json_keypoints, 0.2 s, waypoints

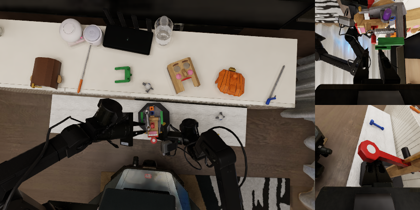R 287 -20 -19, -2 96 -28, 94 11 32, 0. L 335 13 193, 6 -69 -72, 100 8 0, 20. Camera 384 -34 870, 5 1 -100, 8 -100 -1
{"right": {"points": [289.8, -135.0, 13.9, 277.8, -20.8, -22.4, 296.6, -18.6, -16.0]}, "left": {"points": [327.4, 96.2, 279.3, 354.4, 14.5, 193.3, 314.9, 11.2, 193.1]}}

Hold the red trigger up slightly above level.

{"right": {"points": [289.8, -135.0, 13.8, 277.8, -20.8, -22.4, 296.6, -18.6, -16.0]}, "left": {"points": [328.1, 103.7, 287.2, 356.3, 21.0, 202.6, 317.1, 17.5, 202.1]}}
